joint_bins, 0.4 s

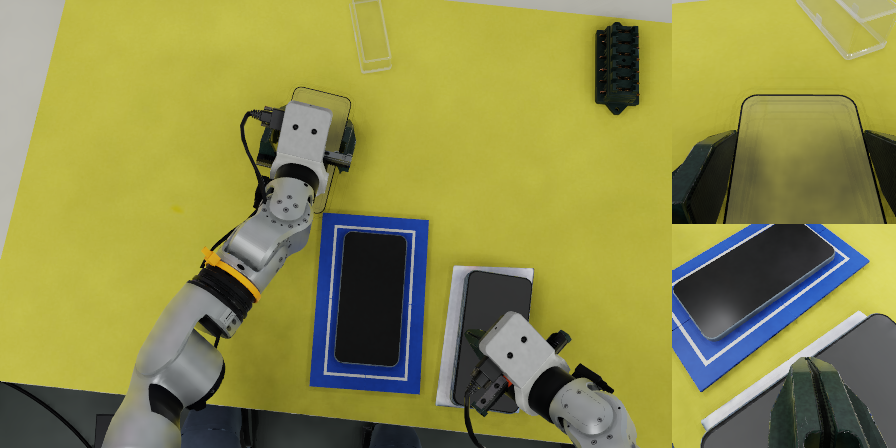R joints 22 -73 -15 -34 50 28 30, 213 -168 64, 48 59 -65, 78 -63 -1, 0. L joints -65 8 -39 52 -49 19 23, 461 19 18, 85 -13 -51, -17 -98 -3, 70. Camera 144 -25 976, 20 1 -98, 7 -100 0

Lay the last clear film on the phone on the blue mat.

128 128 128 128 128 128 128 0 129 129 127 128 128 128 128 191
